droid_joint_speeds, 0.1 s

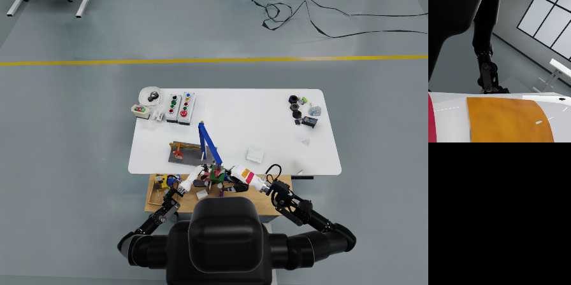R joints 14 -41 50 123 -85 2 7, 261 -16 289, -41 90 -12, 77 41 48, 50, tips -71 104 182, -80 180 200, -69 120 144, -87 119 134, -108 124 126. L joints -3 17 -48 -88 85 8 -21, 332 15 158, -17 -97 16, 99 -17 2, 63, tips -1 128 174, 1 211 182, 17 144 132, 32 153 122, 53 161 116. Camera -15 8 1237, 44 1 -90, 1 -100 -1

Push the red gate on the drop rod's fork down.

[0.00, 0.00, 0.00, 0.00, 0.00, 0.00, 0.00, 0.41, 0.000, 0.000, 0.000, 0.000, 0.000, 0.000, 0.000, 0.000, 0.000, 0.000, 0.000, 0.000, 0.000, 0.000, 0.000, 0.00, 0.00, 0.00, 0.00, 0.00, 0.00, 0.00, 0.49, 0.000, 0.000, 0.000, 0.000, 0.000, 0.000, 0.000, 0.000, 0.000, 0.000, 0.000, 0.000, 0.000, 0.000, 0.000]
